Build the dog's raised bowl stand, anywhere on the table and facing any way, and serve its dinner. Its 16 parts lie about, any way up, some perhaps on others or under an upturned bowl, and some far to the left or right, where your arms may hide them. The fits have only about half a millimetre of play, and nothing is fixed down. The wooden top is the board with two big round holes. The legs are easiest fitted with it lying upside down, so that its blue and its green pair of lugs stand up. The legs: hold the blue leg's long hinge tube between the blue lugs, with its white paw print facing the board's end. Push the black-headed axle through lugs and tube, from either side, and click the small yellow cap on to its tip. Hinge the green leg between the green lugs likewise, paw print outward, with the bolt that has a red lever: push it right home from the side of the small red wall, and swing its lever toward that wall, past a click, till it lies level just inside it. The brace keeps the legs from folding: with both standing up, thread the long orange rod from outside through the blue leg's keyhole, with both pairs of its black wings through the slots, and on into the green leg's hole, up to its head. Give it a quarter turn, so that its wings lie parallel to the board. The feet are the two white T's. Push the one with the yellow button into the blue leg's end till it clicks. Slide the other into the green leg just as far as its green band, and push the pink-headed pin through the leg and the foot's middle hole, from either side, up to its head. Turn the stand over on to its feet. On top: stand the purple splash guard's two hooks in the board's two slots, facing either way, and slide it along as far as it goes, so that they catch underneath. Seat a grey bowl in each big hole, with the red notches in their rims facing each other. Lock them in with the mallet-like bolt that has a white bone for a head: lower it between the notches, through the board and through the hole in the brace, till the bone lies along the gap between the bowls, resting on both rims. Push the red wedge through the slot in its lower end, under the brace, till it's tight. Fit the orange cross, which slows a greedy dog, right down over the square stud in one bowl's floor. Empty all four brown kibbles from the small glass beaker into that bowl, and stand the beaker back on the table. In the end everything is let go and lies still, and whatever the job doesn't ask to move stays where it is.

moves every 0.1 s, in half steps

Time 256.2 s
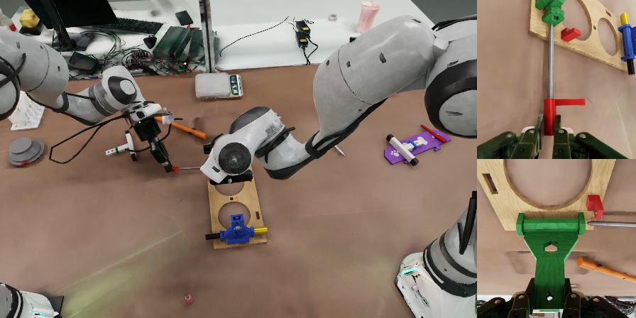C552 R491687413491570571401501487034e583567339 L443710404543571444510435425015e380583355

L506496492506494492490
L503492485503496492490
L501488484502496494490
L503486485502496494490
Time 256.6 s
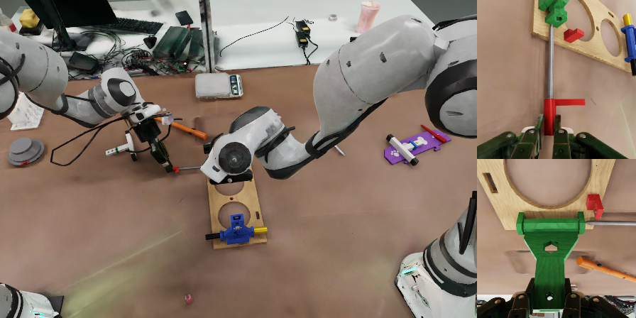C552 R490687413491570571401501487034e583567339 L444711404545571446510436424015e379583355

L503486485502496494490
L500486486
L498488489
L497490493
